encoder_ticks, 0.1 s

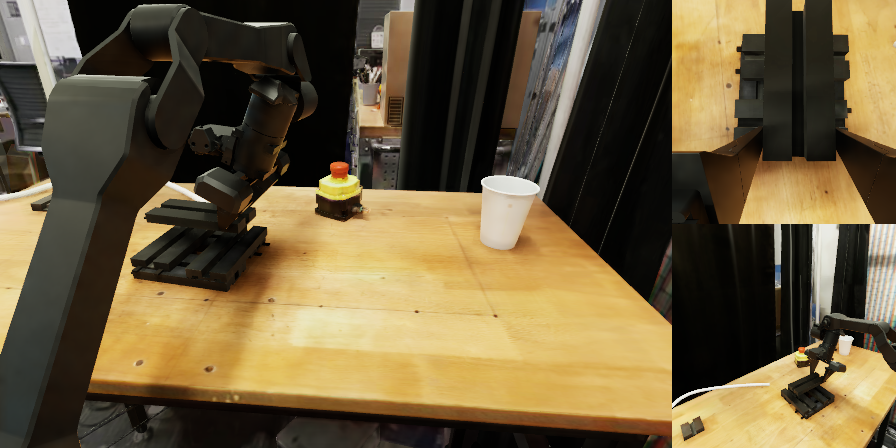R joints -3 128 123 -87 -24 -93, 429 51 86, 0 41 -91, 100 0 0, 59. Camera -53 -216 325, 88 20 -43, 22 -97 1
2018,3506,3450,1063,1771,990,59

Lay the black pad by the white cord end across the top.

2018,3505,3438,1072,1772,990,19
